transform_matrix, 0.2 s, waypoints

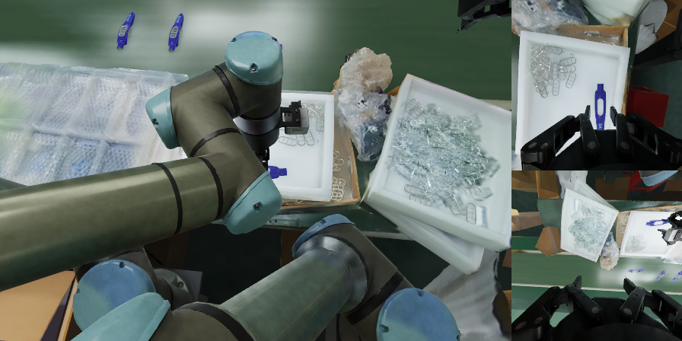R 371 -286 441, 48 -2 -88, 0 100 -2, 88. L 309 30 124, 1 0 -100, -99 -13 -1, 44. Camera -10 -23 761, 42 9 -90, 10 -99 -5
right matrix: -0.875 0.002 0.483 0.371 -0.010 1.000 -0.022 -0.286 -0.483 -0.025 -0.875 0.441; gripper: 0.088
left matrix: 0.126 -0.992 0.006 0.309 -0.992 -0.126 -0.001 0.030 0.001 -0.006 -1.000 0.124; gripper: 0.044

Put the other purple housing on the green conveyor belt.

left matrix: 0.127 -0.992 0.006 0.309 -0.992 -0.127 0.000 0.028 0.001 -0.006 -1.000 0.092
